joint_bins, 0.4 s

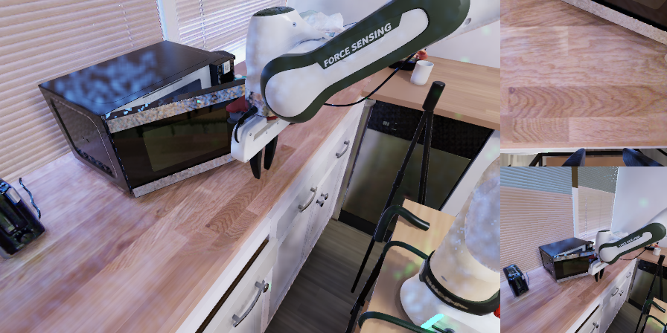R joints -8 -16 12 -145 3 131 48, 443 23 118, 2 1 -100, -2 -100 -2, 38. Camera 182 472 569, 42 -63 -65, -83 -55 0

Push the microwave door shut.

125 142 126 174 121 108 126 0
